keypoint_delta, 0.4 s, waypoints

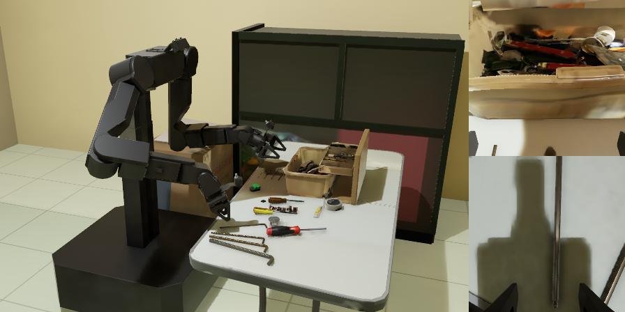R -29 771 1536, 42 90 9, 21 0 -98, 43. L 194 720 2017, 87 38 -32, -35 0 -94, 99. Camera 818, 0 34 94, 100 0 0

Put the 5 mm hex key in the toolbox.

R498524495501501483492502512 L499502501502500505499500496
